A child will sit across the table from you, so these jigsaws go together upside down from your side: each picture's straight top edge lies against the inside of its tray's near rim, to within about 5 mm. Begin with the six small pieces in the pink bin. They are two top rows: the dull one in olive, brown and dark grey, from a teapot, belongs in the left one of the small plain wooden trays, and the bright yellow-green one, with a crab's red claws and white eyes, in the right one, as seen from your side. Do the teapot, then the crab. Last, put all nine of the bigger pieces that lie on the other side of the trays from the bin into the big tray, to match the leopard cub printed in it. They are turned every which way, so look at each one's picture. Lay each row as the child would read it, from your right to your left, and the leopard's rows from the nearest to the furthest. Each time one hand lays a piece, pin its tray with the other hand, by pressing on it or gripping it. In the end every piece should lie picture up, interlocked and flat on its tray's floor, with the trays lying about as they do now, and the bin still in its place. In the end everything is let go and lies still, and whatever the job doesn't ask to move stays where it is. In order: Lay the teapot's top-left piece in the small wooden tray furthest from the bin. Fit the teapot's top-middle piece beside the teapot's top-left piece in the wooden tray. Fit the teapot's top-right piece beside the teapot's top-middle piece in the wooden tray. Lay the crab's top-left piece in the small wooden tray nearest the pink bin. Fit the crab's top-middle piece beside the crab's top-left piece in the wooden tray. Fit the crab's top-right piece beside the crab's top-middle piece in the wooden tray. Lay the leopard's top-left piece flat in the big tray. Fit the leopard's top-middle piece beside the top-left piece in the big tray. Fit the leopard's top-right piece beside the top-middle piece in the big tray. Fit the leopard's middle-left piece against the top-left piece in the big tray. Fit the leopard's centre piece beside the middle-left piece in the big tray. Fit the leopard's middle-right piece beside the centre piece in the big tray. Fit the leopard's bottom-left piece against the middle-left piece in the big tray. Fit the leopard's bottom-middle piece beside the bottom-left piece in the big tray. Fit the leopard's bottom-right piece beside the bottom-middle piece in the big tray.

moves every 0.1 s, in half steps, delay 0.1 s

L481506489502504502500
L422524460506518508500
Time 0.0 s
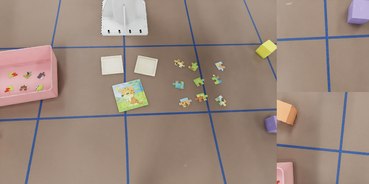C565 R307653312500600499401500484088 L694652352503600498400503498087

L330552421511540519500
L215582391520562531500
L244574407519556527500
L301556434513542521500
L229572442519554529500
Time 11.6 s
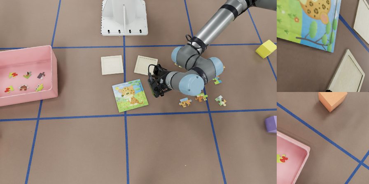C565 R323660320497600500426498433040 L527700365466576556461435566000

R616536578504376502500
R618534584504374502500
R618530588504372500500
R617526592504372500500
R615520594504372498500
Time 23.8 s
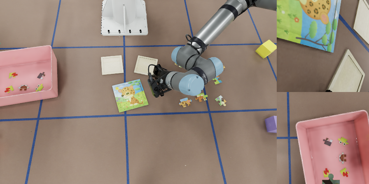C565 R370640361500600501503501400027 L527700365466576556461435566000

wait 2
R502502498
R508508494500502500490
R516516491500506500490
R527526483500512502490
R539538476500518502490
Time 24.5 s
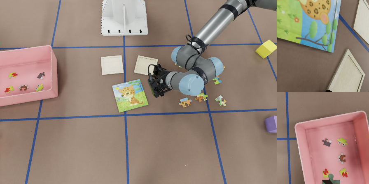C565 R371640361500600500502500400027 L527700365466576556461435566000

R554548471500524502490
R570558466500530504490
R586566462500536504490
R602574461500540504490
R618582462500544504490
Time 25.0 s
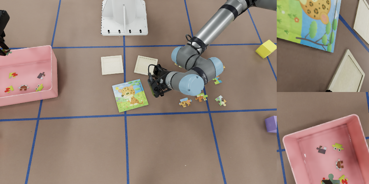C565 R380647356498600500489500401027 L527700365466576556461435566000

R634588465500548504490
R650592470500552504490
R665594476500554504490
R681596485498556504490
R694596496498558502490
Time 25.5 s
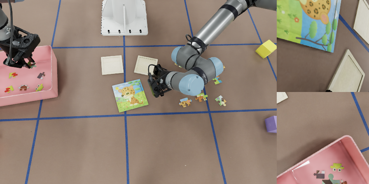C565 R400660351496600500464499407027 L527700365466576556461435566000

R706596509498560502490
R715592521496562502490
R725588534496564500490
R730582546496564500490
R733574560498564500490
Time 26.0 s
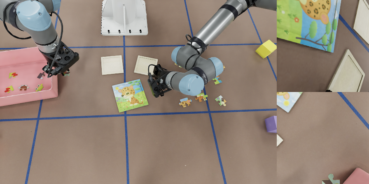C565 R431674351496600500437497422027 L527700365466576556461435566000

R733566572498562498490
R732558582498562498490
R726550592498560498490
R719542599498558496490
R709534605498556496490
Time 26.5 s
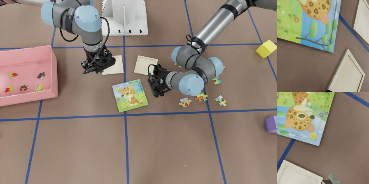C565 R466683362496600500415497447027 L527700365466576556461435566000

R697526606498552496490
R683518605500548496490
R665512603500544496490
R647506598500540496490
R628502589500536498490
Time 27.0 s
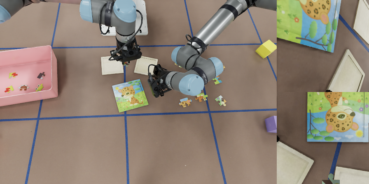C565 R494687377498600500404498471027 L527700365466576556461435566000

R606500578500530498490
R583500562502524498490
R560500545502516498490
R537502530502510500490
R521502519
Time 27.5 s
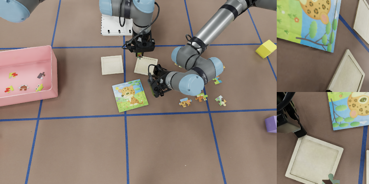C565 R509686387500600500401500485027 L527700365466576556461435566000

R511502511
R506502506
R502502504
R500502504
hold
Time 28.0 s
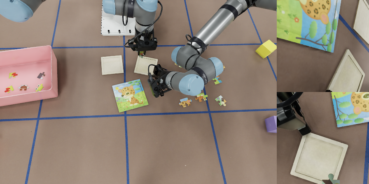C565 R512686389500600500401500488027 L527700365466576556461435566000

hold
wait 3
R500508498500506500490
R502524500500518500490
R506544500500536500490
R506564502500550500490
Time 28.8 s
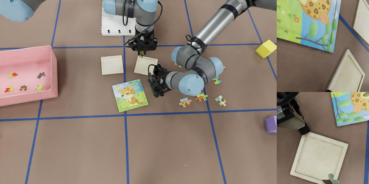C565 R512687389500600501400500490027 L527700365466576556461435566000

R506570504500556500490
R506564504500550500490
R504546504500536500490
R502530502500522500490
R502516500500512500490
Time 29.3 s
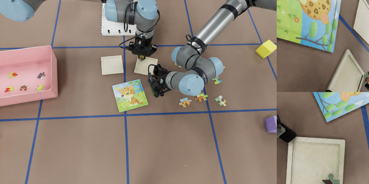C565 R513696390500600501401500515027 L527700365466576556461435566000

R500508500498506500490
hold
hold
hold
hold
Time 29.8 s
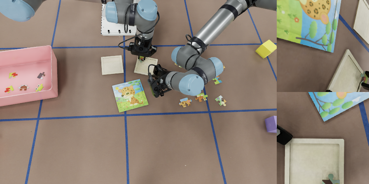C565 R513698390500600500402500519027 L527700365466576556461435566000

R500504500
R500514500
R500518500
R500518500
R500514500
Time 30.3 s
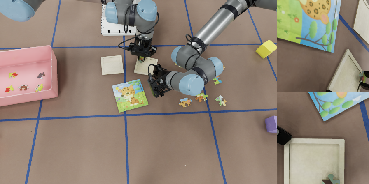C565 R513699390500600500402500519027 L527700365466576556461435566000

R500508500
R500504500
hold
hold
hold
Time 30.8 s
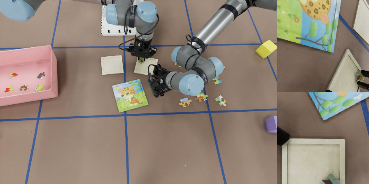C565 R513700390500600500402500519027 L527700365466576556461435566000

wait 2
R500500500500500500514
R500500500500500500513
R500500500500500500513
R500500500500500500513
R500500500500500500512
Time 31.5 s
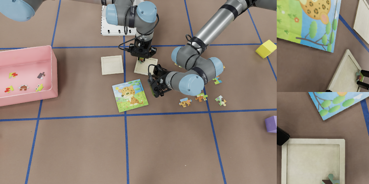C565 R513700390500600500402500519034 L527700365466576556461435566000

hold
hold
R502466500
R502404500
R500370500
R500384498
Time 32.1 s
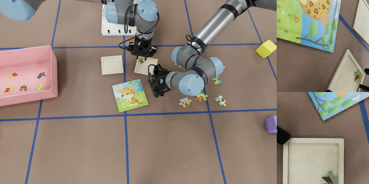C565 R513697390499600500402499519040 L527700365466576556461435566000

R498416498
R498450498
R500474498
R500486498
R500494500
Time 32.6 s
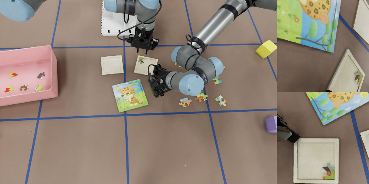C565 R513685390499600500402499519040 L527700365466576556461435566000

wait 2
R500504500
R500504500
R500504500
R500504500
R498506500
hold
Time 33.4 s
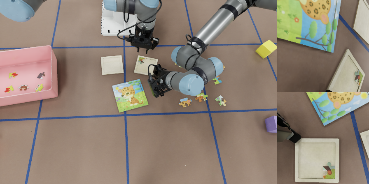C565 R513684390500600500402500519040 L527700365466576556461435566000

hold
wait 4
R485500489500504500500
R440506461500518500500
R372510419500538500500
R292508375500562500500
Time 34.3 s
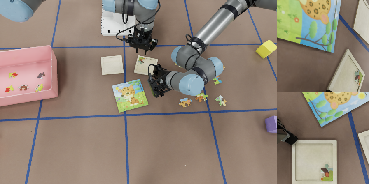C565 R510685388499600500402499521040 L527700365466576556461435566000

R315506392500556500500
R256494373500572502500
R314490408500554500500
R255474395500572500500
R312476422500554500500
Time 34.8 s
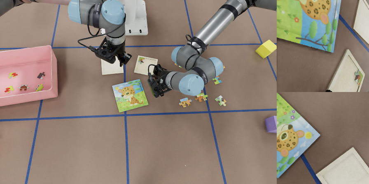C565 R480686372498600500413498550040 L527700365466576556461435566000

R254456415498572500500
R311460438498556500500
R265440440498572498500
R240420451498582498500
R288430465500566498500
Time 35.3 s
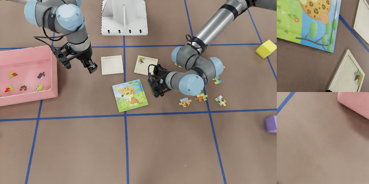C565 R447681360498600500435499576040 L527700365466576556461435566000

R285420477500570498500
R310422490500562496500
R346430496500552496500
R394448501500538496500
R436466501500522498500
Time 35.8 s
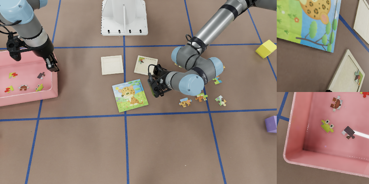C565 R415670356499600501465499594040 L527700365466576556461435566000

R468480500500512498500
R486488499
R496492500
R500494500
R502496500
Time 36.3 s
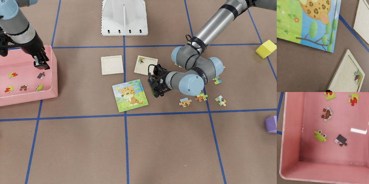C565 R409667357500600501472499596040 L527700365466576556461435566000

hold
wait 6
R488516491500502500500
R453556472500510502500
R403606447500522502500
R343654430500534502500
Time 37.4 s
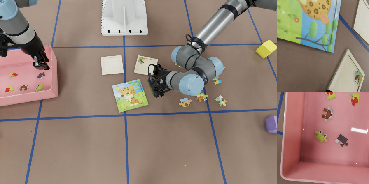C565 R408669355500600500473500596040 L527700365466576556461435566000

R361632441500530500500
R327646445500534500500
R318636457500532500500
R333618467500528500500
R373584479500522500500
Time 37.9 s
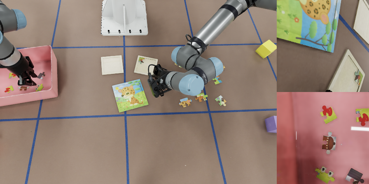C565 R386690346500600500488500599040 L527700365466576556461435566000

R416552490500514500500
R452528496500508500500
R474514499
R486508499
R492504500
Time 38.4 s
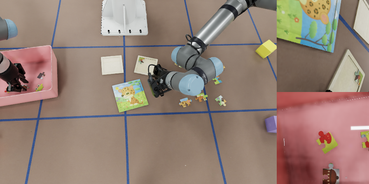C565 R374698344500600500495500600040 L527700365466576556461435566000

R494502500
hold
hold
hold
hold
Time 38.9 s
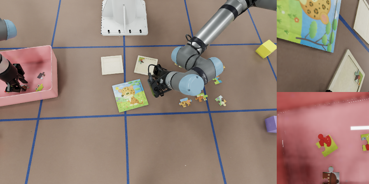C565 R373698344500600500496500600040 L527700365466576556461435566000

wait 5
R498504500
R490516501
R484522501
R484522501
R486516501
R490510501
R494506502
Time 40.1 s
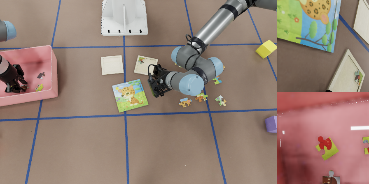C565 R372700344501600500496500600040 L527700365466576556461435566000

R496506502
R496504502
R496504502
hold
hold
hold
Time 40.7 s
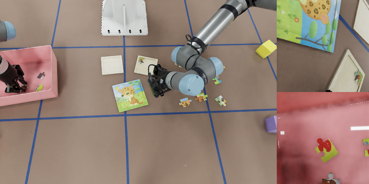C565 R371701345500600500496500600040 L527700365466576556461435566000

hold
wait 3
R500500500500500500461
R500500500500500500461
R500500500500500500461
hold
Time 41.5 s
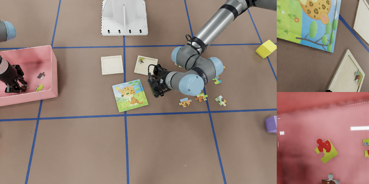C565 R371701345500600500496500600035 L527700365466576556461435566000

R500500500500500500470
R500500500500500500473
R500500500500500500473
R500500500500500500473
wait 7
R512492501
R542468500500504500490
R586432502500510500490
R632388509500516500490
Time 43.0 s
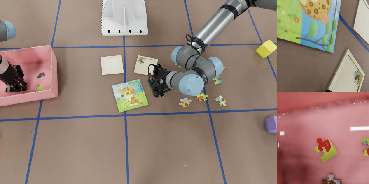C565 R372700345500600500497500600028 L527700365466576556461435566000

R665348518500522500490
R681318533500526500490
R641350531500520500490
R630342543500520500490
R613344552500520500490
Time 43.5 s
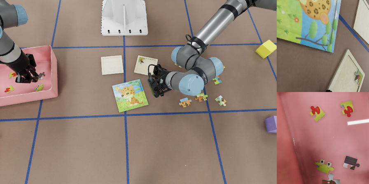C565 R394680348500600501507499600028 L527700365466576556461435566000

R599350555500518500490
R578374548498516500490
R550412535498510500490
R531446522498506500490
R515470511
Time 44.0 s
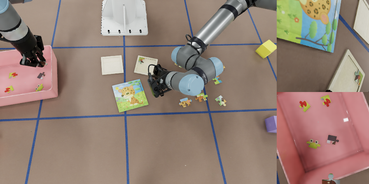C565 R408660354500600500516500599028 L527700365466576556461435566000

R510484507
R506492502
R504496500
hold
hold
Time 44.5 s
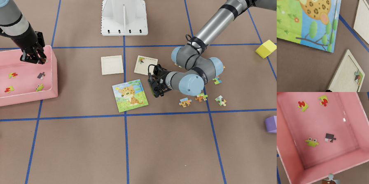C565 R409658356500600500517500599028 L527700365466576556461435566000

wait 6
R510510499
R547534490
R601570485502500502490
R671608483
R745642494502502504490
R710620499
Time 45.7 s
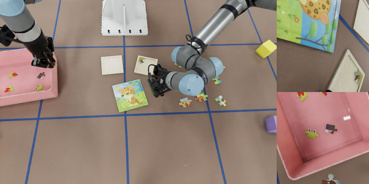C565 R420665354499600500516500599028 L527700365466576556461435566000

R759632523
R697594526
R752606553
R694578548
R752588579
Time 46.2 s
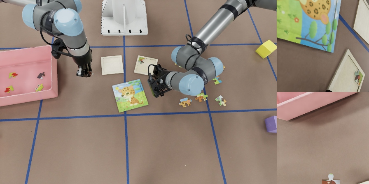C565 R454682356498600501517500599028 L527700365466576556461435566000

R695564568
R743568601498502498490
R686548582
R723548612
R734538632
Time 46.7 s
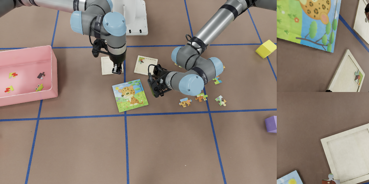C565 R487693367498600500518500598028 L527700365466576556461435566000

R689528610
R676520613500502498490
R636510591
R595506565
R560502541
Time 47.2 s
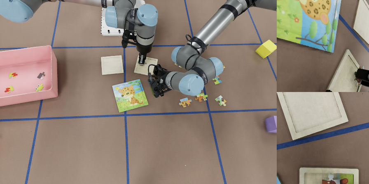C565 R515698384499600500518500598028 L527700365466576556461435566000

R533502524
R515500513
R508500506
R502500502
hold
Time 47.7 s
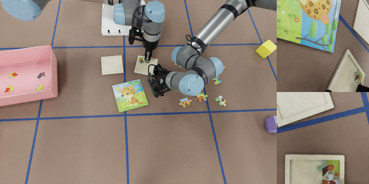C565 R521698388500600500519500598028 L527700365466576556461435566000

hold
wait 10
R502506502
R502514502
R502520502
R502520502
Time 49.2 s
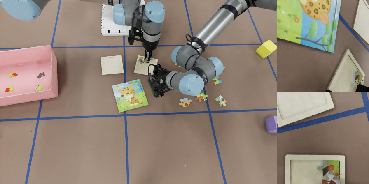C565 R520698387500600500519500598028 L527700365466576556461435566000

R502514502
R502508502
R502504502
R502502502
hold
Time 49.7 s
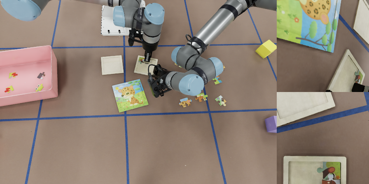C565 R520700388500600500519500598028 L527700365466576556461435566000

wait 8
R500500500500500500514
R500500500500500500512
R500500500500500500512
R500500500500500500512
R500500500500500500512
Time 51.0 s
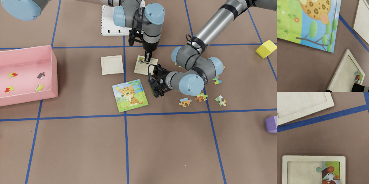C565 R521700388500600500519500598028 L527700365466576556461435566000

hold
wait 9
R502480500500508500500
R502436500500528500500
R502390500500546500500
R500378498500552500500
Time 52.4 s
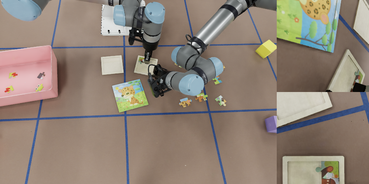C565 R521698388499600500523500597040 L527700365466576556461435566000

R500400498500542500500
R498432498500528500500
R498462498500516500500
R500480498500508498500
R500490498
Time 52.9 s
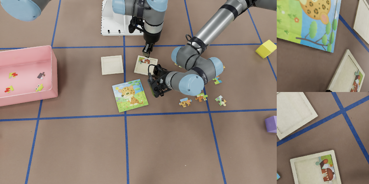C565 R521685388499600500541500591040 L527700365466576556461435566000

R500494498
hold
hold
hold
hold
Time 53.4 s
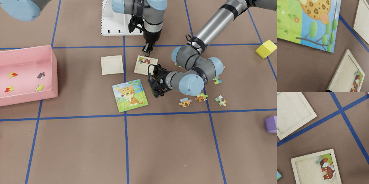C565 R521684388500600500542500591040 L527700365466576556461435566000

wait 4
R492502496500502502500
R467506480500510502500
R426510458500524502500
R377512432500542502500
R328510409500560502500
R281506391500576502500
R318502413500562502500
